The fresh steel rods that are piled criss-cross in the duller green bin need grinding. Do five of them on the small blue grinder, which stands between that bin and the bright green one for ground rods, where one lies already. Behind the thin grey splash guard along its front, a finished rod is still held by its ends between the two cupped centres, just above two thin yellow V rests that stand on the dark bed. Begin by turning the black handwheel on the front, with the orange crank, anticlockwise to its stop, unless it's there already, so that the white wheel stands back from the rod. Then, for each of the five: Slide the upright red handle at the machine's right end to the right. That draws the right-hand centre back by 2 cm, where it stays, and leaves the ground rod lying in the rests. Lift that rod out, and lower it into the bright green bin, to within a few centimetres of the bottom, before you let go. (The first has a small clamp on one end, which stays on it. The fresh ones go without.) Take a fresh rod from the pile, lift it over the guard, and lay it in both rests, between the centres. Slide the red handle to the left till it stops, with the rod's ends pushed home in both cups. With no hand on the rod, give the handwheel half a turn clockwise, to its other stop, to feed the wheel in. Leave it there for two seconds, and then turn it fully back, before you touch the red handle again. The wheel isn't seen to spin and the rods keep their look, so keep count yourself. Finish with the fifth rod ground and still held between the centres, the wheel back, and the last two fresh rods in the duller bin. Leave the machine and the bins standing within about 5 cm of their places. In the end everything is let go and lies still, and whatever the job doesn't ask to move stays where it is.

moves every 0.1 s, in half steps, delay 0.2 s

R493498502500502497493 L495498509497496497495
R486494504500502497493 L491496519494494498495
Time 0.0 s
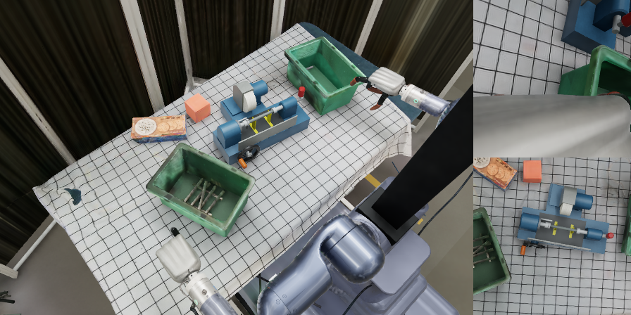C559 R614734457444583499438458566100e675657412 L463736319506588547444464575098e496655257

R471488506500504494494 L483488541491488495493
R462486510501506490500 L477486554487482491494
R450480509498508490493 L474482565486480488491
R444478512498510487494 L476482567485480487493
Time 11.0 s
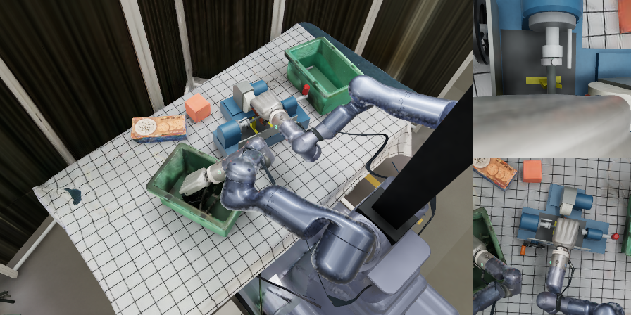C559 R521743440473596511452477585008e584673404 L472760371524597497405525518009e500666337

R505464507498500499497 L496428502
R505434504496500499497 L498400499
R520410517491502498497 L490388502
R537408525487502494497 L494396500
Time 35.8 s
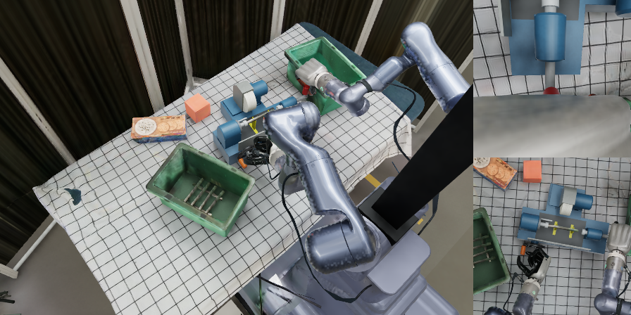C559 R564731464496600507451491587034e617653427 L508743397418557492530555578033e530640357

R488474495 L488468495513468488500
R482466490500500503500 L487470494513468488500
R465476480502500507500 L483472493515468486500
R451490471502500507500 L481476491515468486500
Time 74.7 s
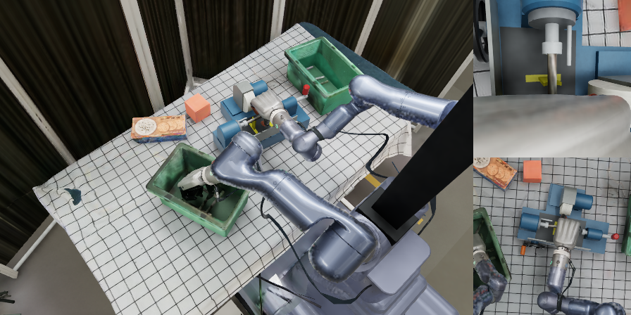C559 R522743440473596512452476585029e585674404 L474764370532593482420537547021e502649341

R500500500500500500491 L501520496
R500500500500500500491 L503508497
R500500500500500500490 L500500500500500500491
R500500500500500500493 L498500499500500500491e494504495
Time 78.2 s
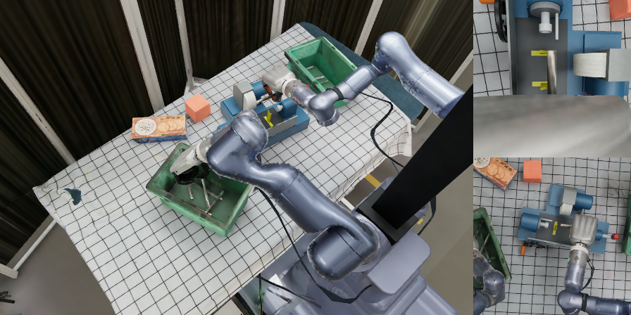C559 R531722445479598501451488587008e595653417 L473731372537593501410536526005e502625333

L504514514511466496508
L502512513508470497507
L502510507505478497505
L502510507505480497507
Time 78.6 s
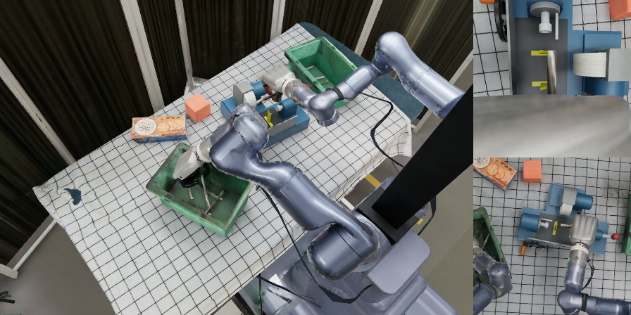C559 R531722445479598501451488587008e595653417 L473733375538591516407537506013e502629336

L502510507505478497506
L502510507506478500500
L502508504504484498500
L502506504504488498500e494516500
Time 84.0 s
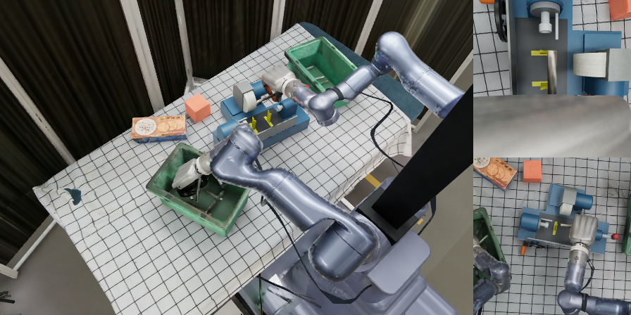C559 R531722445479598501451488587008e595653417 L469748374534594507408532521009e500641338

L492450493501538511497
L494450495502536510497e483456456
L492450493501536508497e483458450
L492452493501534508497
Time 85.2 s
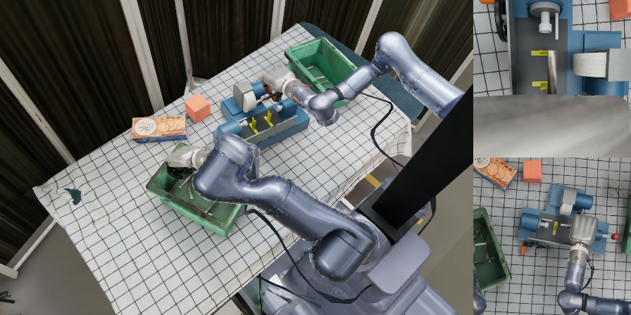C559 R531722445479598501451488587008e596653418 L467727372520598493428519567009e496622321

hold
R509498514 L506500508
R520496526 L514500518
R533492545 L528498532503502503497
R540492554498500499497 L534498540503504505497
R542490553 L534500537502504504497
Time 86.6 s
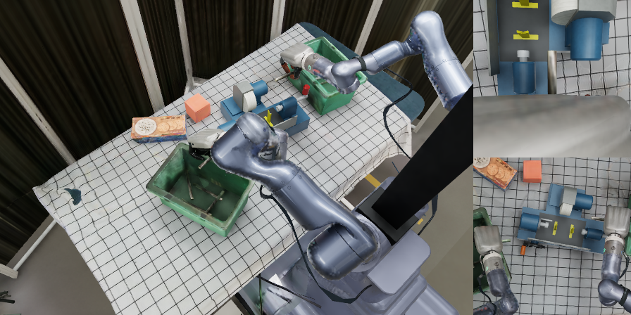C559 R550717470481598498451492587008e618644426 L483727391512599497430511571009e504628337

R528498538498500499497 L525498530505504504497
R537500549 L530498542505504507497
R552500562498502499497 L543500551506508505497
R531502538 L528498532503506503497
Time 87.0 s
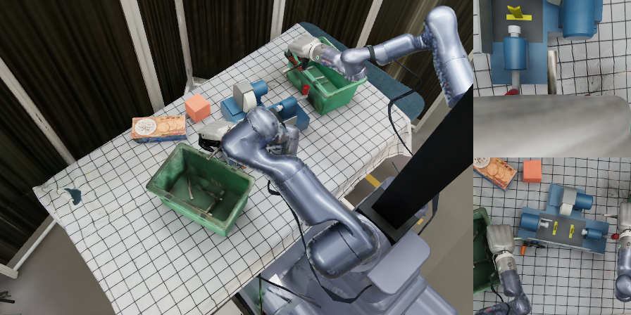C559 R555717477481598497450493587008e625642427 L487727397509600500432507573009e508630342

R529504536498500499497 L523498531505506504497
R537508546496500499497 L531498543506506505497
R554508560 L541500550506510505497
R532506536 L526498531505506504497
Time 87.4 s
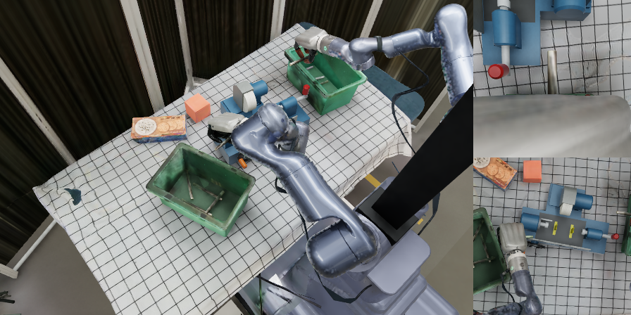C559 R562717486482598495450495586008e632641427 L494727405506600503435502576009e513633347

R532510533498500499497 L525500530505506504497
R538514544497498497497 L531500543508508507497e520528517
R555516559 L540502551509510505497e525532520
R533510535 L526502531506506502497
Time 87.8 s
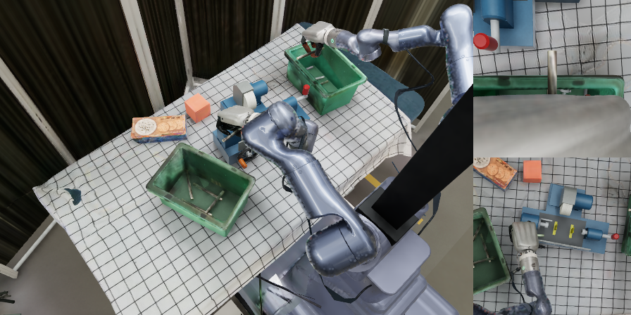C559 R571719497483598494450497587008e636642427 L501727414502600507440496580009e519637351

R530528521496502499497 L525502532505506504497
R534548519 L533504545506508505497
R548560524495502496497 L540506551509512505497
R536564505 L539508550509512505497
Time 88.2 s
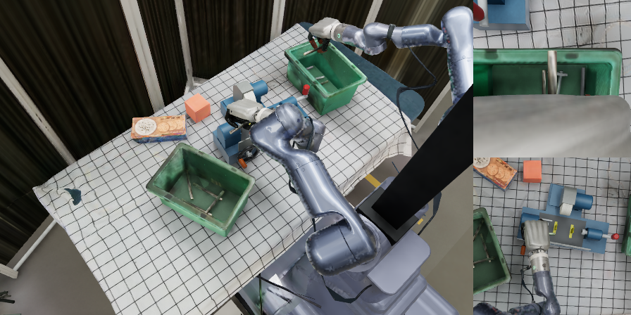C559 R578724503484598493451498587008e639645428 L507728422499599511444491582009e524642355

R523568486496498499497 L536510550509510505497
R518572479 L537510551509510505497
R511544488 L523506531505508504497
R509544487498500499497 L520512526503508503497
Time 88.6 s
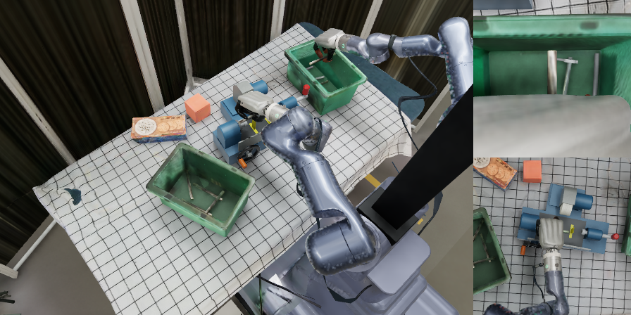C559 R584736503485598491451501587008e642653428 L513730431497599517450484585009e529648357

R512556484e503538497 L522516535505508504497
R514572475496502499497 L532522539506510505497
R513546488 L520514526505506504497
R508540494 L509520511
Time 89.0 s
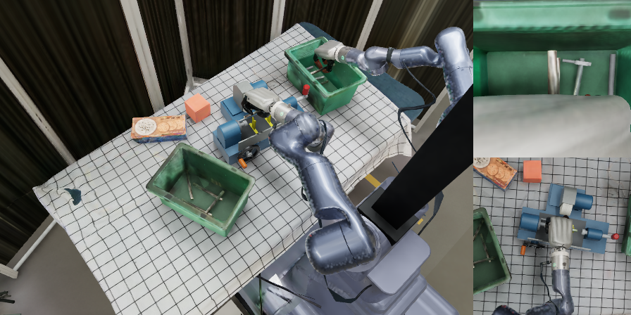C559 R586748499485598489451502587008e643662428 L519733439495598521456479587009e534654358

R505544497 L503522505
R505548491 L504526501
R502536494 L502522501e498524496
R503528497 L500516503
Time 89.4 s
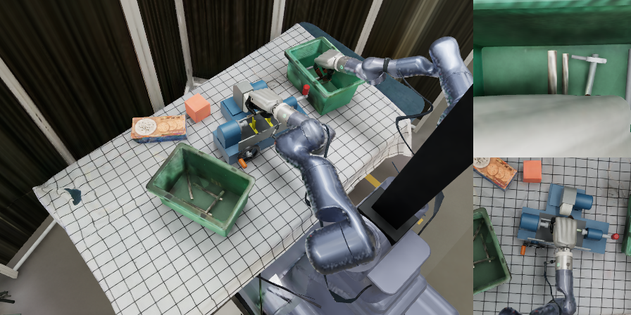C559 R587755498486598489451503587008e643668427 L520737440495597522457478588009e537659358

R501522496 L502512501
R500518497 L500510503
R501516498 L502510501
R501516498 L500510500
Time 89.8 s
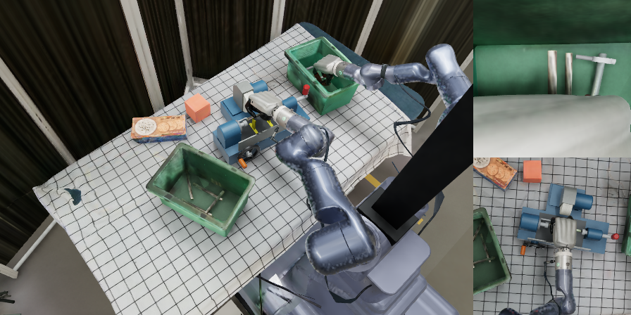C559 R587760498486598489451503587008e643673426 L520740440495597522457478587009e538663358

R501516498 L500508500
R500516497 L499508502
R501514498 L499508502
R501510498 L500506500
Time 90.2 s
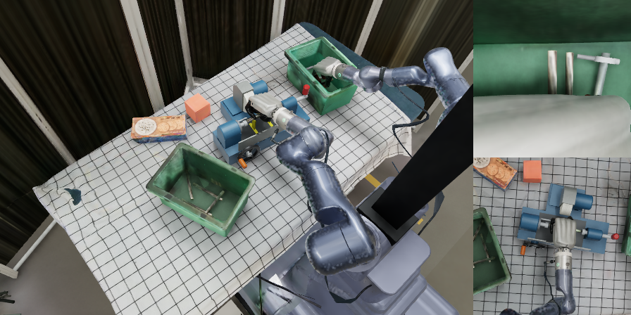C559 R587763498486598489451503587008e642675425 L520742440495597522457478588009e538665358

R501504498
hold
hold
hold
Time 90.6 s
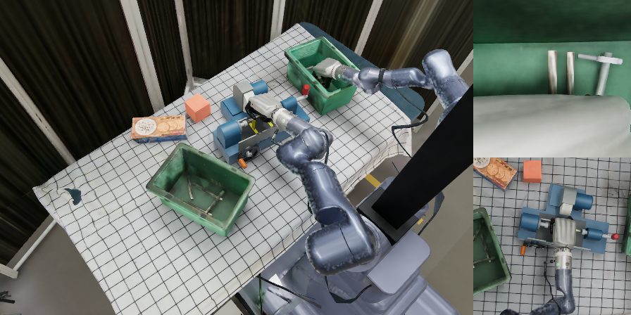C559 R588764498486598489451503587008e642676425 L520743440495597522457478587009e538666357

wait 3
R498502499498500499524 L500500500501502498528
R498502499498500499524 L500500500501502498528
R499500502500498500513 L498500499500500500514
R503500503501500498505
hold
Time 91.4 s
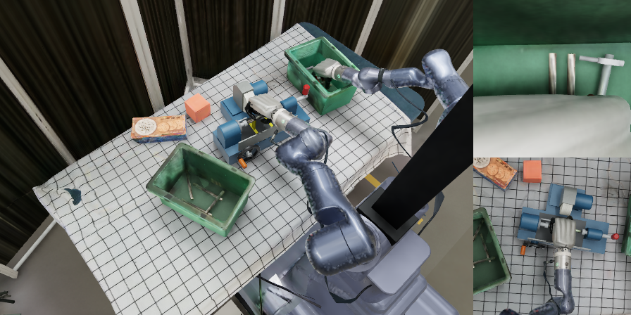C559 R587764497486598488451504587020e641676425 L520743440496597522457478588024e538666357

hold
hold
R496488502 L504484501496498505500
R495476506 L506470500495498509500
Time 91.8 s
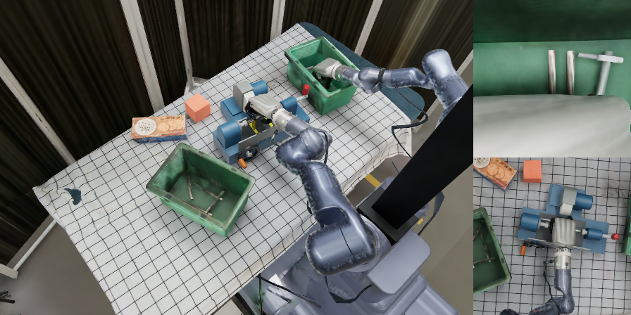C559 R588764498486598489452503587020e641675425 L520743440496597522457478588024e538665358

R492450509498500499500 L512462495491506513500
R491434508498500496500 L512466484484512518500
R492450506 L509476489489510512500
R494454495500502494506 L505484488491510511500
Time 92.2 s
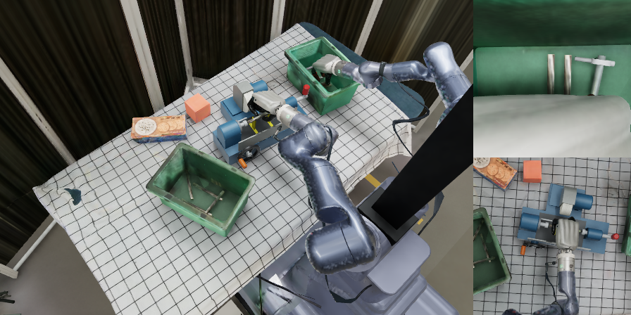C559 R586755498488598487451505587020e640668427 L522737438487598514463481591024e539660359

R493442483498502490506 L505488483485516514500
R486434488500500494505 L506488484487516512500
R490438484500502494507 L506490484487516512505
R491438476499502492506 L507492483485518514505
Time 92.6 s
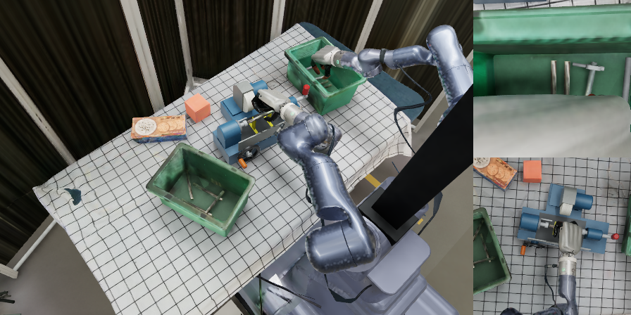C559 R584746496492599486451508587023e637657429 L523735436480598509471486595024e538654359

R484440478501502493500 L508492485487518512500
R483450471504502495506 L506492484488518514500
R477454459507500495506 L504494480487520515500
R475458459505500497505e478462491 L503496481485518514500
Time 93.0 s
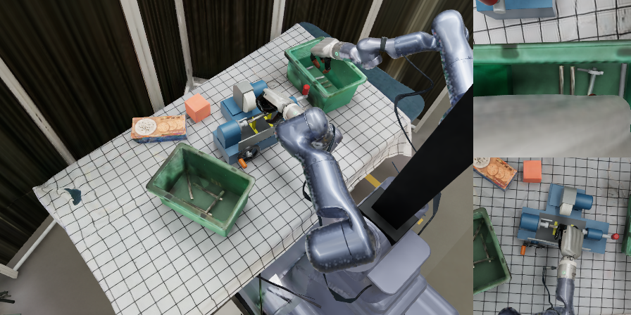C559 R580733491497599487453510588027e634644428 L525733432471596501486494599026e537648359

R469468457508500499507e474476493 L503496481487516512500
R470478450514500499506 L504498480488518514500
R468486448511498499500 L502500480488518514500
R464488447511496502506 L500500479487518512500
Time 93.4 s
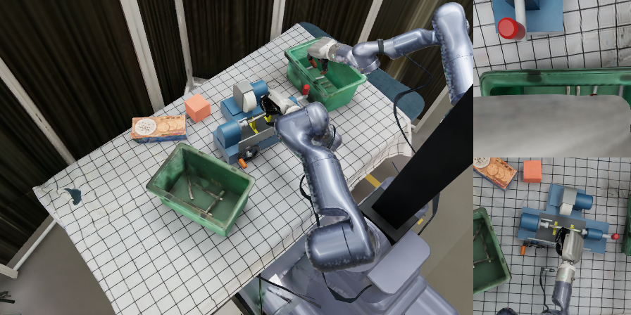C559 R574727481498600493453505588031e629639427 L526732428461592497500504600026e536643358

R464488444514498502506 L499500477487520515500
R465492446514498502505 L499502480488518514500
R467512453511498502505 L498506475485520517505
R470530455511498502505 L496506468483526520505
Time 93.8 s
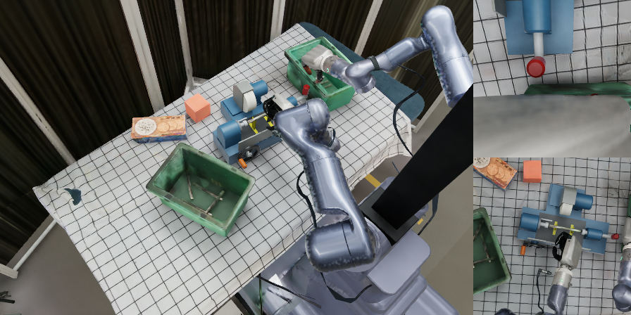C559 R568725471497600501452498588034e623642427 L526733424453588494511512599026e535640358

R482536469507498501500 L495512463481528518500e487486494
R494532489 L492512466483528520500
R500516503501500498485 L488516465483526520500
R502504501500500500485 L488518465482528521500
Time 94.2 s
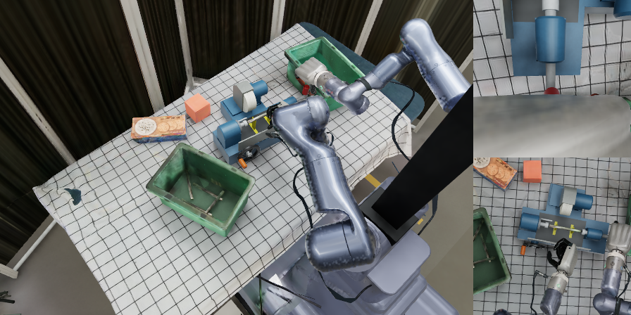C559 R563731463495600507450492587035e614650426 L525735417439579495528528592028e534637357

R502500501500502500486 L485522468483528522505
R500500500500502500492 L482526469484528521505
R500500500500500500492 L478532470484528521505
R500500500500500500492 L475536470484528521500
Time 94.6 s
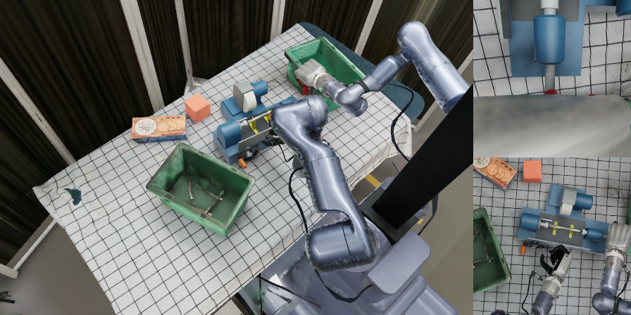C559 R563732463496600507451492587022e614651426 L523739411426568500540544580030e533637357

R491500495500500500492 L474540472484528521500
R484500491 L471542472483528522500
R477500487 L470542474484528521500
R475500486 L470540476486528522500
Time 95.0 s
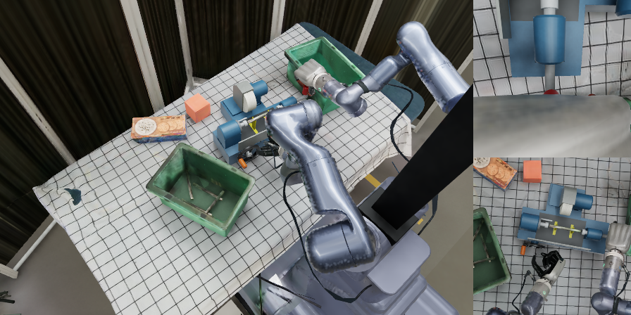C559 R562732462496600507451492587022e612651426 L518747405418556510548559565031e531641357

R482500490 L481524486491516513500
R485500492 L481520491493510508505
R485500492 L476520495494512510505
R485500492 L474524488494512510500
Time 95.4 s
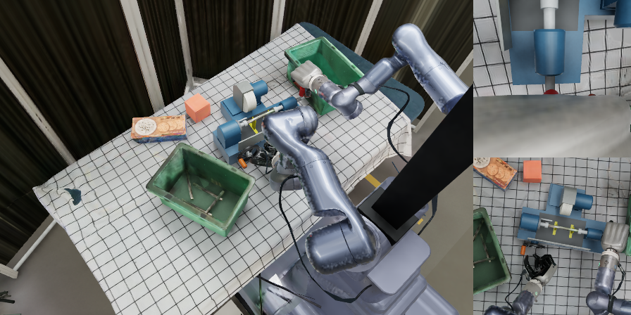C559 R559732461496600507451492587022e610652425 L514752402414548518550568554032e529645357

R485500492 L481520491495510509500
R485500492 L487512497496506505500
R485500492 L489508501
R485500492 L486508501499502502500
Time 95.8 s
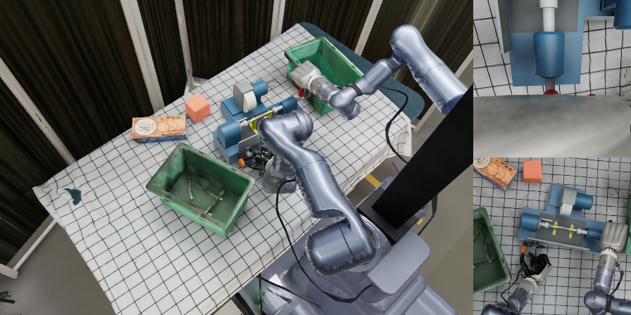C559 R559732461497600507452492587022e609652425 L510756401413544522549573548033e528648357

R485500492 L483506501
R485500492 L486506501
R485500492 L487508499
R485500492 L486508501500502503500
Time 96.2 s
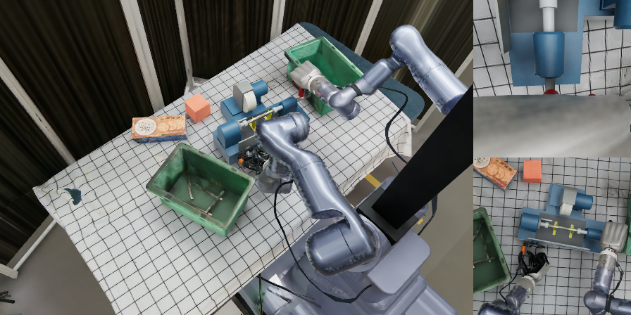C559 R559732461497600508452492587022e609652424 L508758401413544523549574547033e526649356

R485500492 L492506501
R485500492 L496502499
R485500492
R485500492
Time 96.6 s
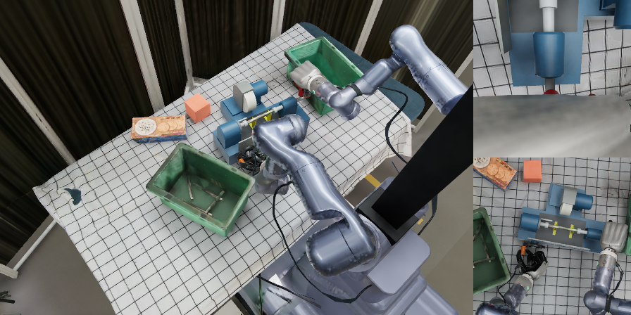C559 R559732461497600508452492587022e609652424 L506759401413543524549574547033e525650356

R485500492
R485500492
R485500492
R485500492
R485500492
R496500499500498503526 L500500500500500500484
R506500502500498503526 L500500500500500500484
R506500502499498502513 L500498500500500500485
R506498505 L500498500500500500492
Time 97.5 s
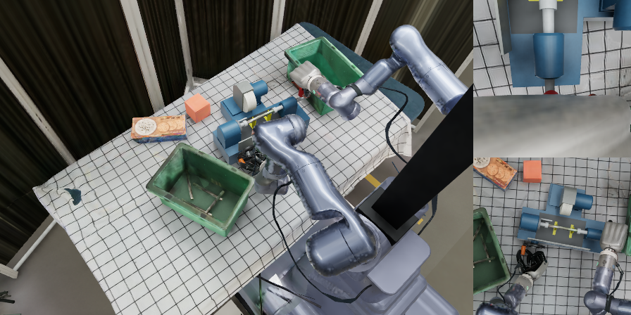C559 R559732460496600507451492587030e609652425 L506759401413542524549574546028e525650356

L502498501500500500492
L502498501500500500495
L502488501500500500488
L504480501500500500488
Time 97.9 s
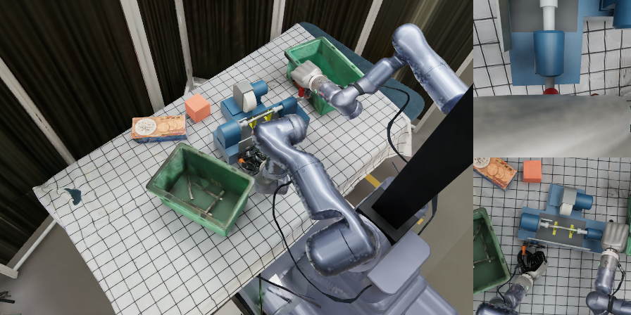C559 R559732461496600507451492587035e610652425 L506758401413542524549574546018e525649356

L509474505500500500488
L513470506
L522470511
L527474515
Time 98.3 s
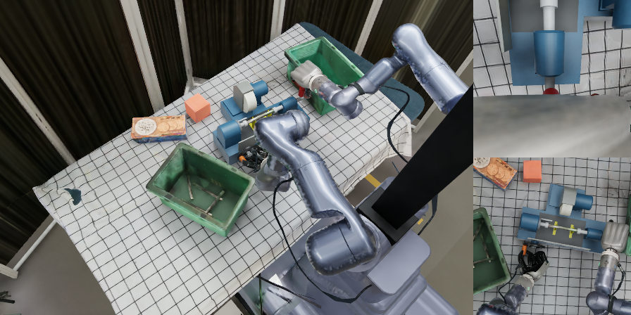C559 R559732461496600507451492587035e610652425 L507753402413542524549574546018e527645356

L532482518
L538488520
L541498523
L541508523
